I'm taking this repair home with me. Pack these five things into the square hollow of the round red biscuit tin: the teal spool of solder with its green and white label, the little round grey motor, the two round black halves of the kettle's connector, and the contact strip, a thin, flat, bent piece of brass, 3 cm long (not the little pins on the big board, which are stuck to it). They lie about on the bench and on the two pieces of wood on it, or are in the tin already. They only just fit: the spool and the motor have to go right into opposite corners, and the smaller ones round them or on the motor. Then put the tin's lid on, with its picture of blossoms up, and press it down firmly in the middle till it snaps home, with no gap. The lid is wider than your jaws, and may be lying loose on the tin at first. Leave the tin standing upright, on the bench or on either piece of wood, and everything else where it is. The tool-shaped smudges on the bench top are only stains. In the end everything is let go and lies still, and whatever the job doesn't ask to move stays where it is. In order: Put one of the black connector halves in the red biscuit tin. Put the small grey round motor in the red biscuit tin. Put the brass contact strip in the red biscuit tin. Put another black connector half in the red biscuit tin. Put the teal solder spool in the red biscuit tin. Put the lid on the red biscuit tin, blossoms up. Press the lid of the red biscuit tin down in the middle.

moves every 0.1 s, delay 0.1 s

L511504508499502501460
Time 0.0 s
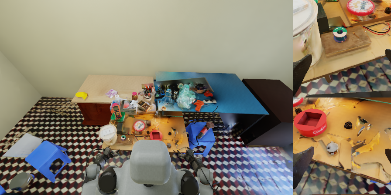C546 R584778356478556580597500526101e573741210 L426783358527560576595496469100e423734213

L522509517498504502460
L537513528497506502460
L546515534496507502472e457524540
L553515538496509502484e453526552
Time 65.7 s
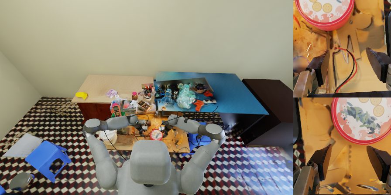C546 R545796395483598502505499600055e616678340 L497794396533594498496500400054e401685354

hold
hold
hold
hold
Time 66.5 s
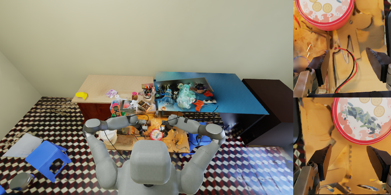C546 R545796395482598501504499600055e616678340 L497794396533594498496500400054e401685354

hold
hold
hold
hold
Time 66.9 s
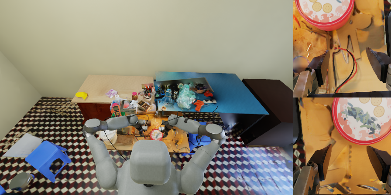C546 R545796395482598501504499600055e617678340 L497794396533594498496500400054e401685354

done
